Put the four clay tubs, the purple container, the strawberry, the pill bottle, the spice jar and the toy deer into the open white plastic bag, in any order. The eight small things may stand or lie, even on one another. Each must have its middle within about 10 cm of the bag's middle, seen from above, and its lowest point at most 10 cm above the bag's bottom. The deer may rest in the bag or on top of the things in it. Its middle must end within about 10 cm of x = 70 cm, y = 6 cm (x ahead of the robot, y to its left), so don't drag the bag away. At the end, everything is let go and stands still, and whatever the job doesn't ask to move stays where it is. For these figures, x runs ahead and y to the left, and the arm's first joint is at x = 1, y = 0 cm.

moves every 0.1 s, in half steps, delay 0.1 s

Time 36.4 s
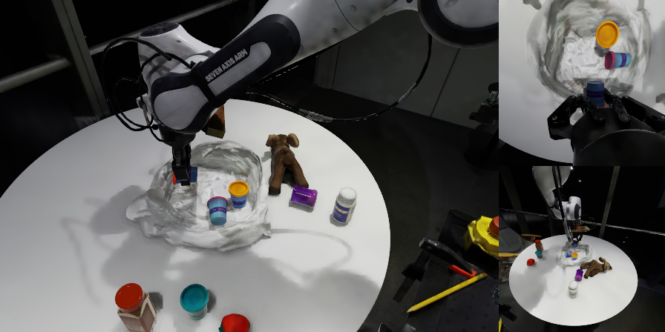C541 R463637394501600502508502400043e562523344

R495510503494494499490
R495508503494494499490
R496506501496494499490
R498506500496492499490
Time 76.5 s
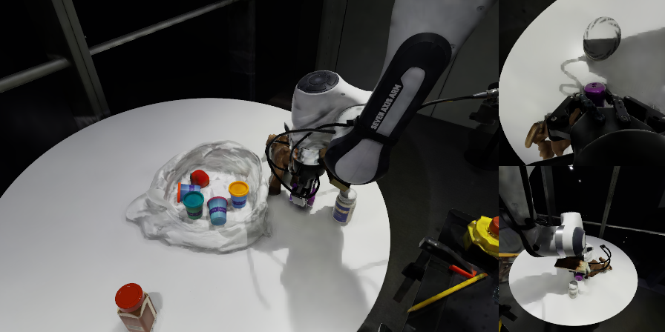C541 R538652391508599514450517415048e582494337

R494424499
R487386497498504500490
R460366497494508501490
R439358495492508502490
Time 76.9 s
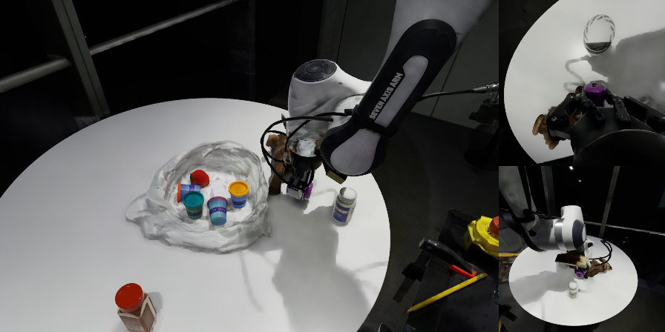C541 R535645392508599515448517416048e584492335

R427386496490508500490
R423418495488508501490
R423448497486508501490
R422472499486510503490
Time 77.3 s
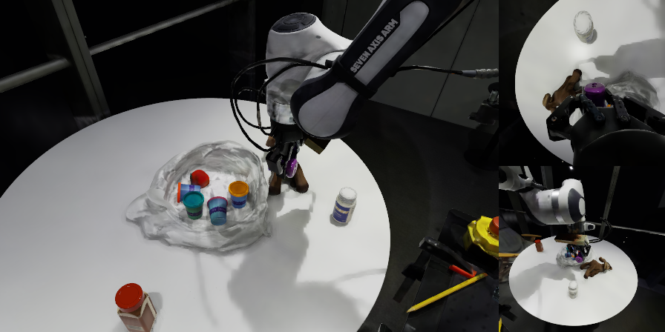C541 R521627393506599512442514420048e587487330

R416486502486510503490
R421498503486510501490
R415504503486512501490
R408506502488514503490
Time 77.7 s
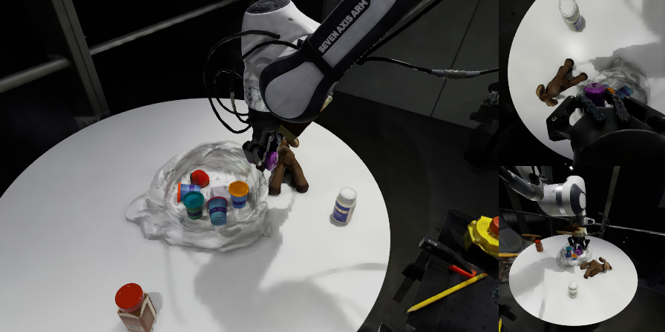C541 R509624394504600508438509422048e584489332

R422504501488512503490
R418506500488512503490
R416506500488512503490
R412508501488514503490
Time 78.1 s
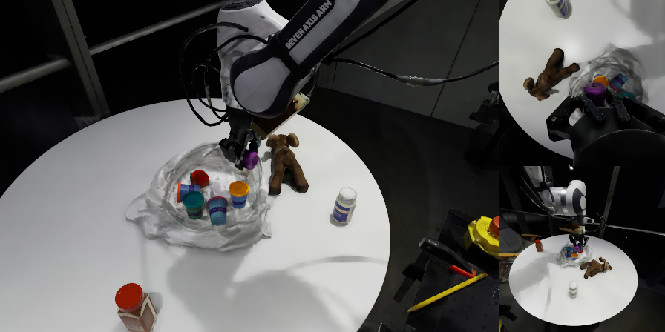C541 R497625395502600506433505426048e578495335

R412512499488514503490
R436512498490510500490
R446520498490508500490
R456524498490508500490
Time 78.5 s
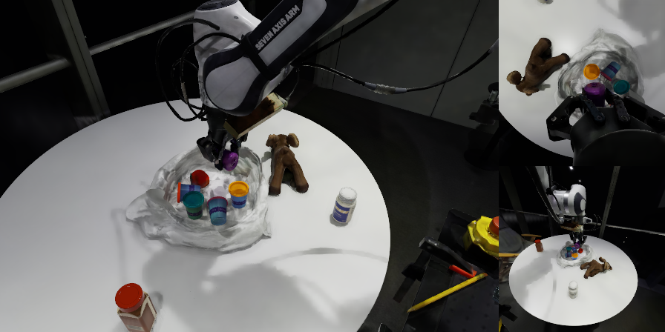C541 R487627396500600503430503429048e573501337

R464522496490508500490
R474524496492506500490
R484522493494504499490
R490520492494502499490
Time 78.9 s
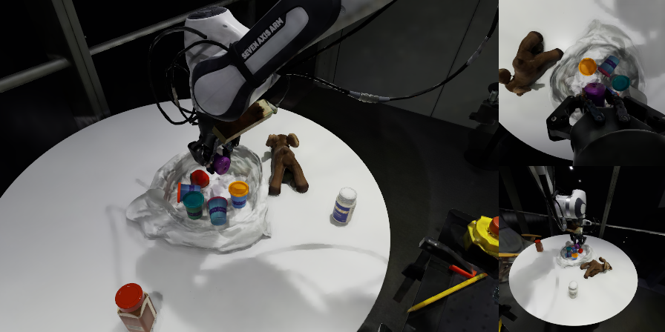C541 R483630397500600502428501430048e570505339

R494518491494502499490
R494516493
R494514493
R495516495
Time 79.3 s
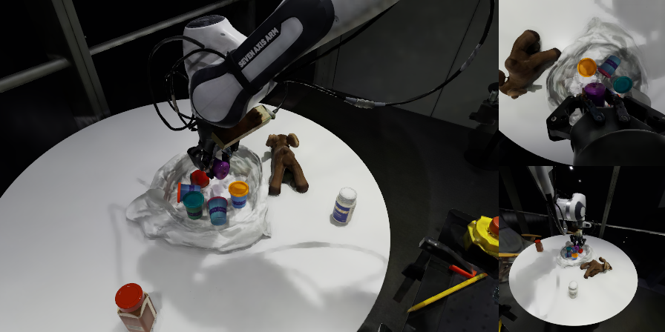C541 R483634396501600501428501430048e569508340

R495512495
R493506495
R493502495
R493498497
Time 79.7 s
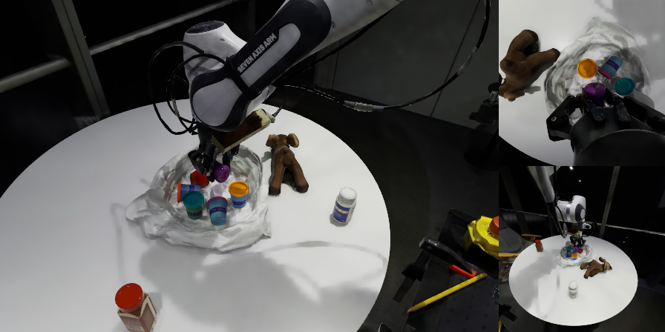C541 R483636396501600501428501430048e569509340

R493496495
R493496495
R493498495
R495498495
R495498495
R495498495
R495498495
R495498495
R495498495
R495498497
R498498498
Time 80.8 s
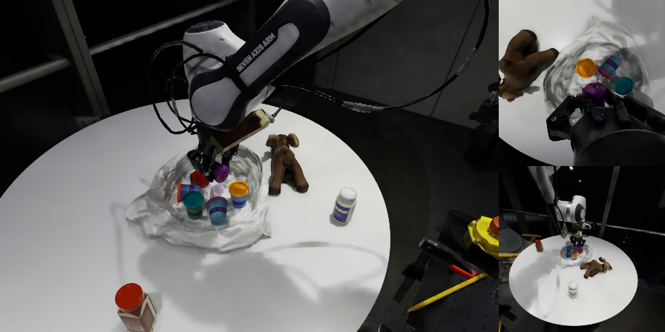C541 R482636396500600500428500431048e568509340

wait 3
R498518500
R495534503
R495554503
R493570504
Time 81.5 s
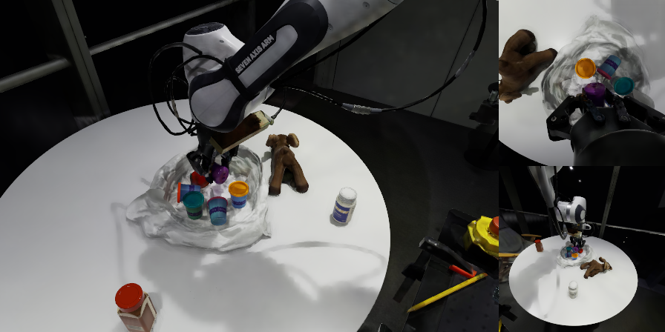C541 R482638396500600499427500431048e568510341

R495570503
R495562505
R495546507
R496530509
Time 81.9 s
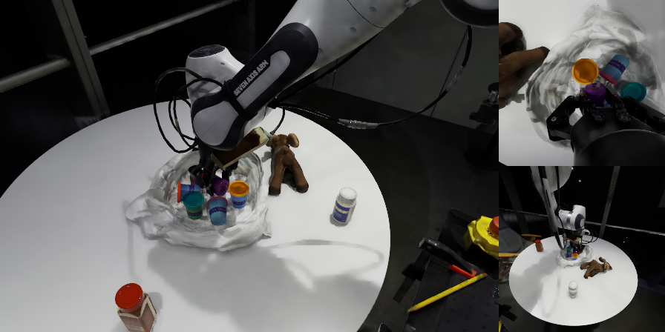C541 R482649395500600498427499432048e565516343

R496516511504496501514
R498508511504496499513
R500500510504496499513
R502496510504496499506
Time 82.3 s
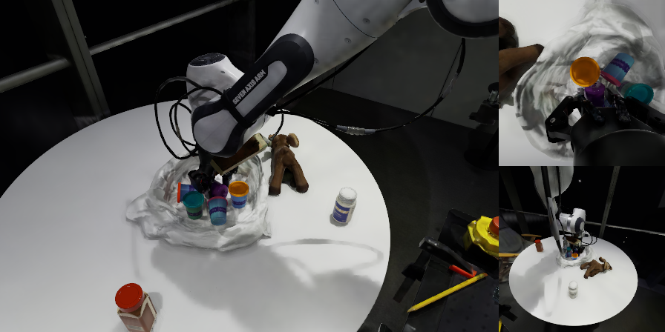C541 R481651395500600498427498432058e565518344

R504474507
R504454507
R529420500
R556392492
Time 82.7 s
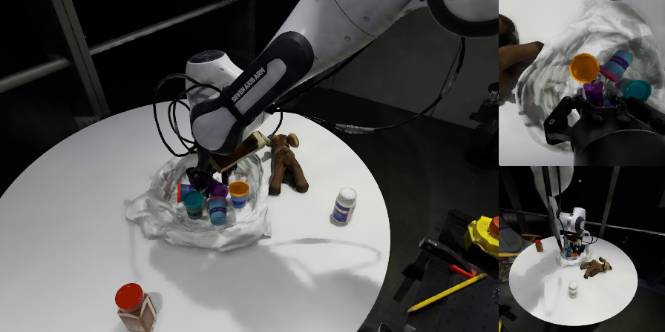C541 R480648396498600499427498432060e565517343

R588394480
R613406473499498494500
R627422465497498495500
R633440462497498495507
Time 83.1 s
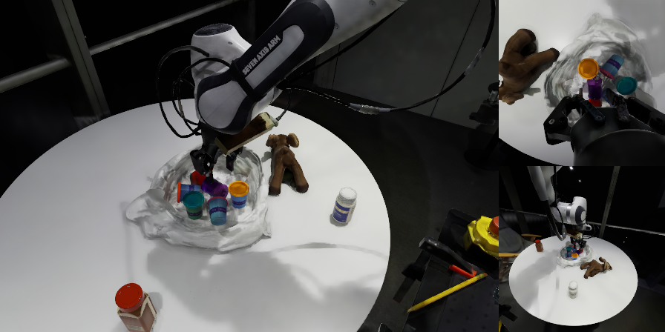C541 R485636396498600501426499432060e570507340

R630448458497496497507
R626454459498496498505
R624456458
R624458460
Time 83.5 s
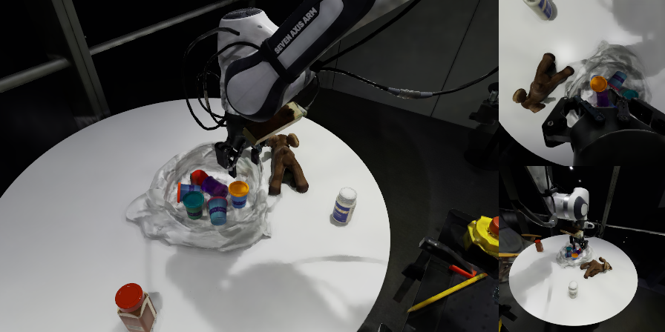C541 R502629393501600499425500433067e580495336

R624460460
R622460460500496502506
R622460458500496502506
R616462460
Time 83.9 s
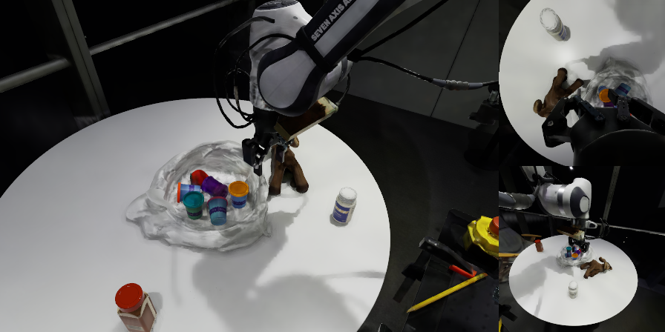C541 R515626390501600499425500434070e587488332

R614462460
R614464460
R603468465502496502500
R605468464
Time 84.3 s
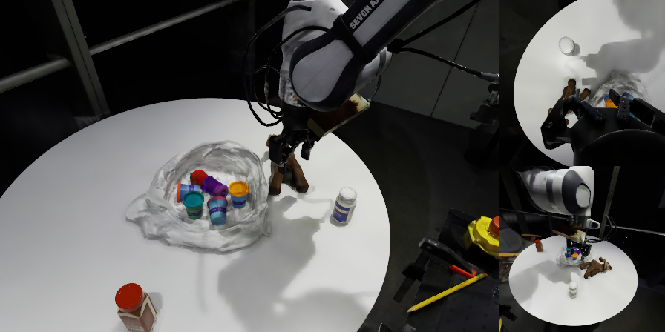C541 R530621387501600498425499434073e595481325

R607468466
R590474470
R594476471
R596478470502496502500
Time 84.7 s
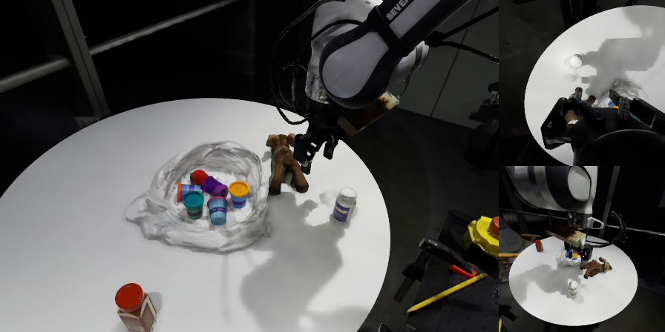C541 R541618384501600498425500434073e602477319

R600484471
R600488471
R579490476
R565504477
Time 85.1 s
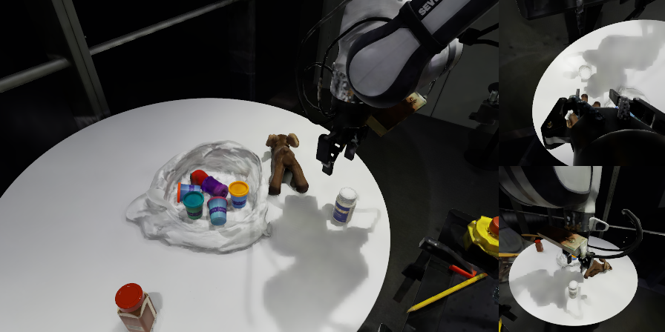C541 R553618381501600498424500435073e606474315

R551516480
R542518484503496503500
R532524489
R525524492
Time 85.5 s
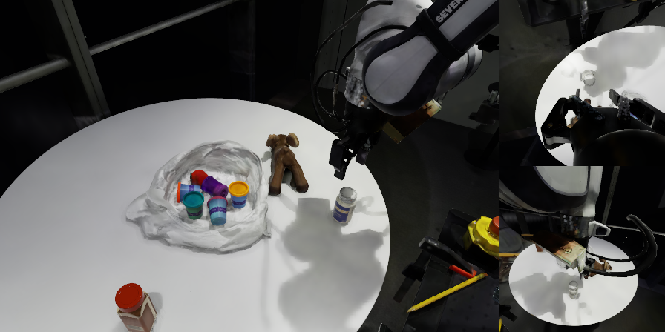C541 R557620380500600499424499435073e608474313

R521524493
R517526494
R518526496
R516526496
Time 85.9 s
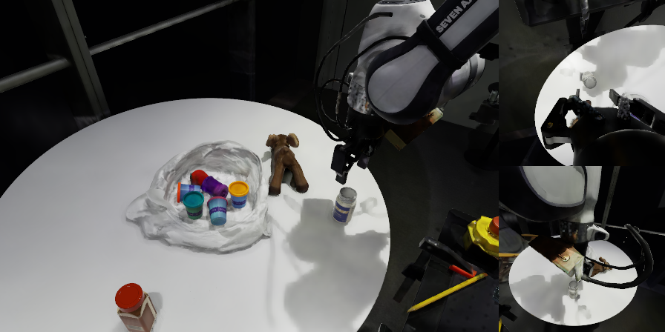C541 R557623379500600499424499435073e607474315

R516526498
R516522498
R516514498
R516508498
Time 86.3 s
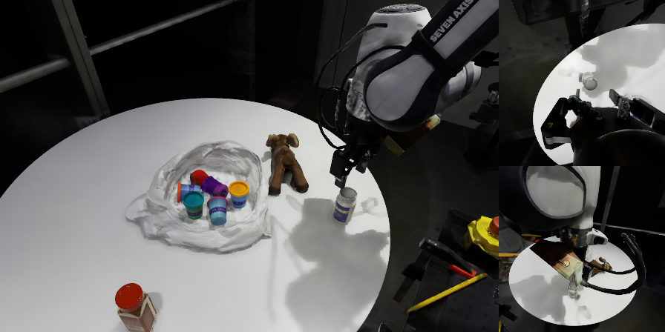C541 R557625379500600499424499435073e606475317

R516504498
R516504498
R516504498
R516504498
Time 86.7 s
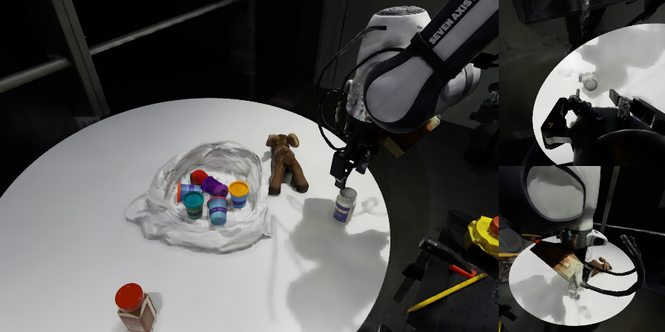C541 R557626379500600499424499435073e605475317

R514502499
R512502497
R512502497
R512502497
R512502497
R512502497
R512502497
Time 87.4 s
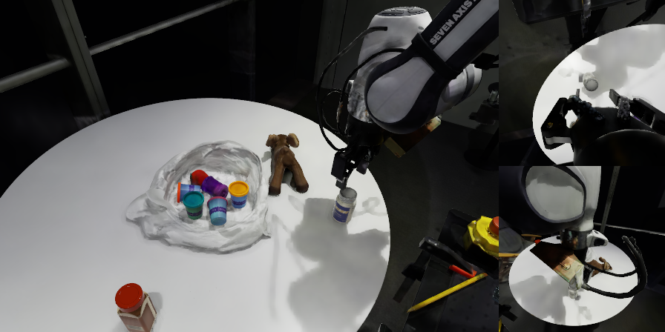C541 R558626379499600499425499434073e606475317

R510500498
R506498499
R502496500
R500496500
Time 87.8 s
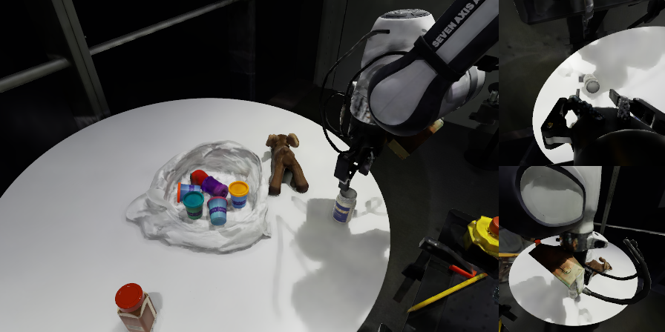C541 R559626379499600499425499434073e606475317

R500496500
R500496500
R500496500
R500496500
R500496500
R500496500
R500496500
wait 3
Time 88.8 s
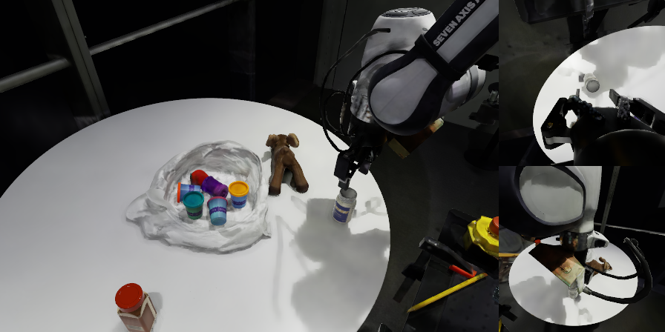C541 R559626379499600500425499433073e606475317

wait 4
R498516500
R498532502
R497550503
R494568508
R494572508
R492570508
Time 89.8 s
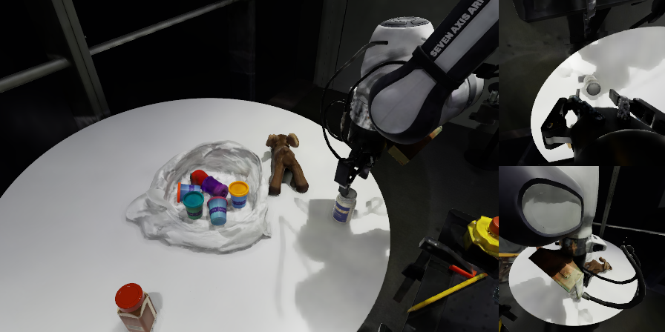C541 R560630378500600500426499432073e604476320

R490558510
R488546511
R487532513500504500460
R487522513500506500460
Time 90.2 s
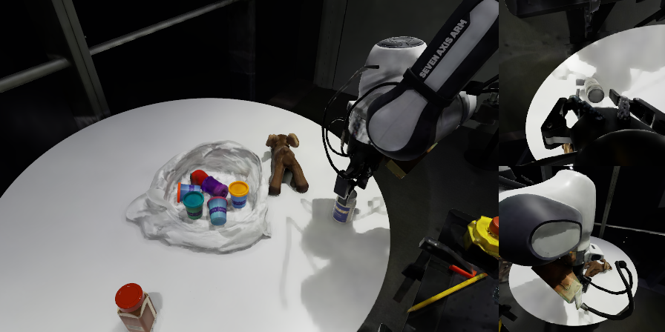C541 R560637378500600499427499432072e601479325

R487516513502506500460
R486512511502506500460
R486512509502506500460
R486512509500506500460
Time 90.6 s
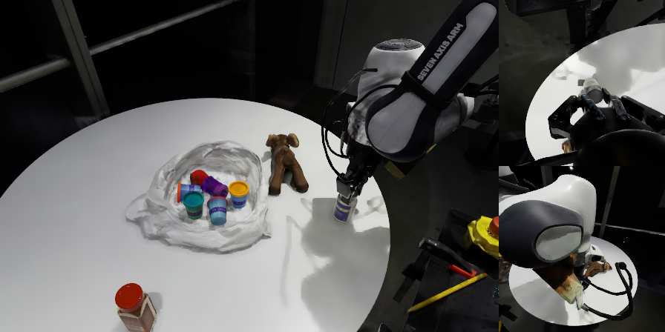C541 R560638379500600499427500432039e600480326

R486512509500506500461
R486512509500506500461
R485512507
R485512507
R485512507
R485512507
R485492507
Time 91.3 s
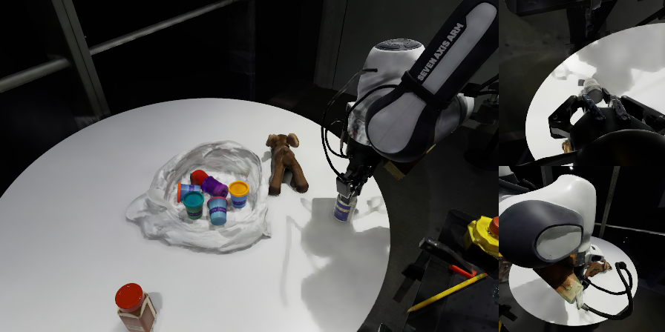C541 R560638379500600499426500432039e600480326

R487472507
R476434512
R466396514
R432380524
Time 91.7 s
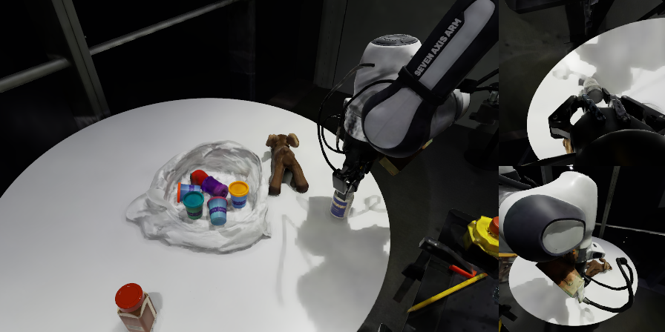C541 R558633381500600500426500433039e601479324

R402378530
R392406528
R395438526496504501490
R403464526494506499490
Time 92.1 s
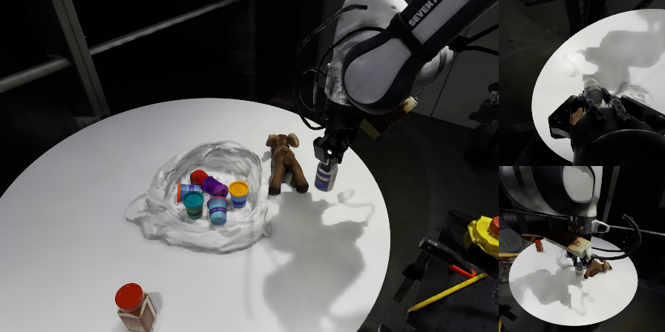C541 R544617387499600502426501433039e603476319

R428484518494506499490
R427494523493506497490
R420498526493504497490
R409496531495504497490
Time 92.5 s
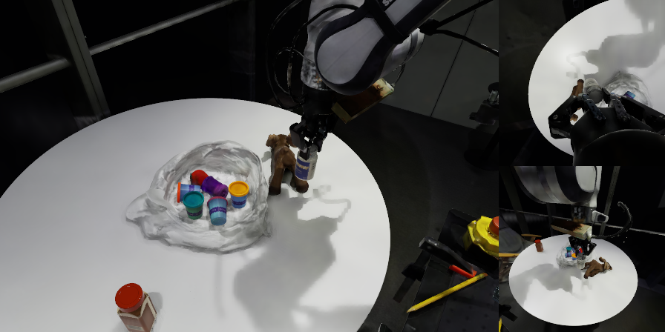C541 R535614391499600502425500434039e600478321

R424496525
R422498528
R421498530495502497490
R411494534495502497490
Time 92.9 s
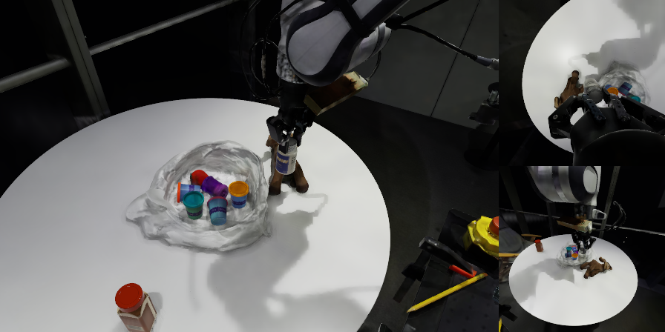C541 R522613395499600501424500435039e594482326

R426496527
R422498528
R419498531495504497490
R415496531495504497490
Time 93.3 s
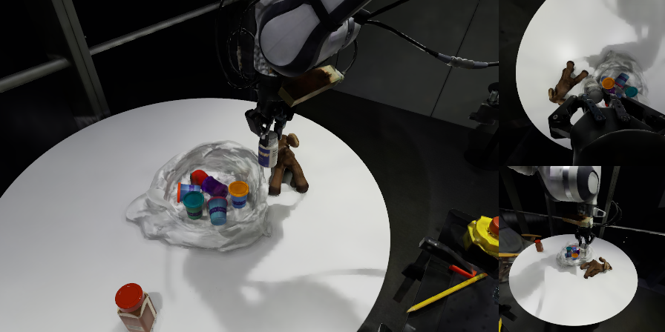C541 R512612400499600501424500435039e589486330

R407496535
R404498536
R415502533
R413508534
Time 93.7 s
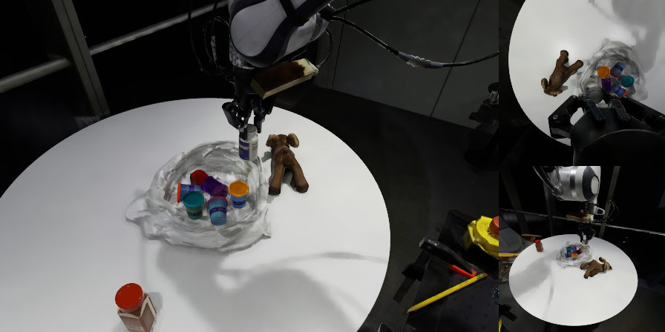C541 R499611405499600501423500436039e582492335

R412514536
R430514528
R432526528497504497490
R434534527
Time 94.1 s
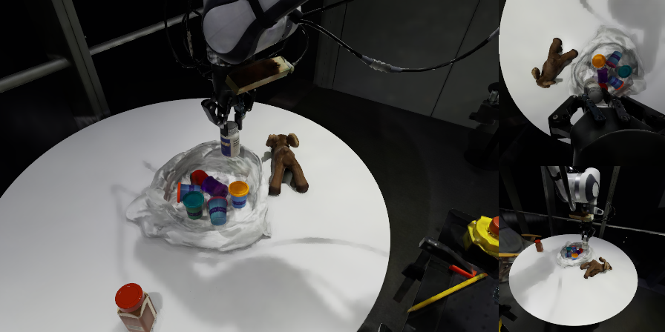C541 R489612409499600501423500436039e576500339

R449530520
R459538517
R470542513
R478536511
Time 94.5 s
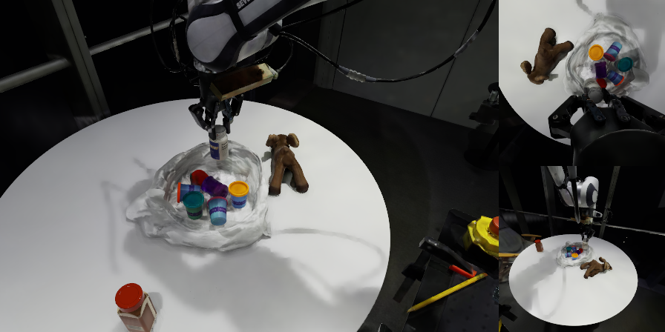C541 R483618411499600500423500437039e572507342

R485534507
R489530507
R493526504
R495522503
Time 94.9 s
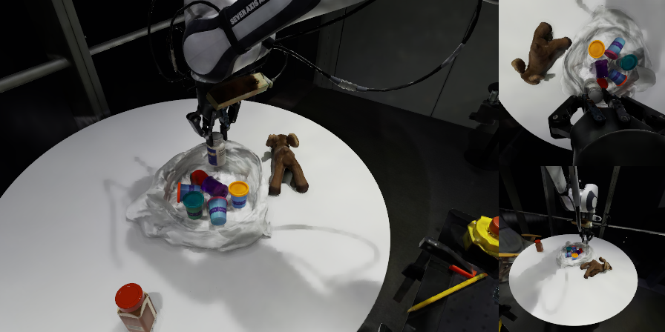C541 R482623412500600500423500437039e570511343

R495520503
R495518503
R493520504
R493518504
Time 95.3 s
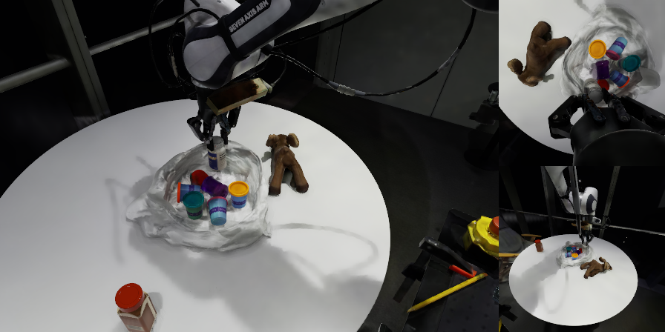C541 R482625412501600499423500437039e569513344

R493512506
R491508506
R491502506
R491500506
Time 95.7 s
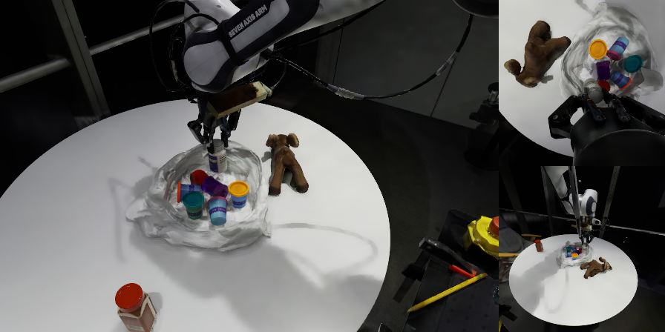C541 R482627412501600499423500437039e569514344

R493500506
R493502506
R495502505
R495502505
R495502505
R495502505
R495502505
R495502503
R495502503
R496502501
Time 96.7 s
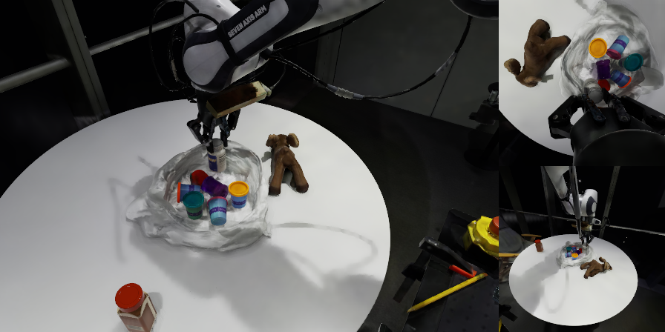C541 R481627412501600499422500437039e568514345

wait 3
R497512503
R495524505
R495538505
R495548503
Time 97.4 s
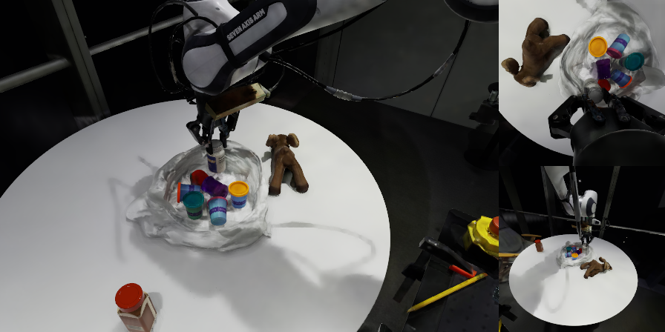C541 R481630412500600499422500437039e568516345

R497548503
R497542503
R497530503
R497520503
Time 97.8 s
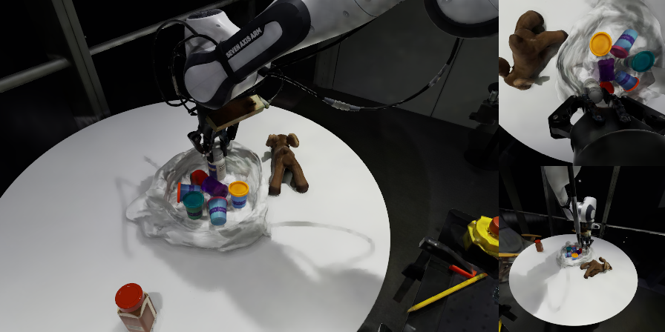C541 R481637413501600499422500437039e566519346

R498510502500500502514
R498504500500500502513
R500502500500500500513
R502500498500500500507
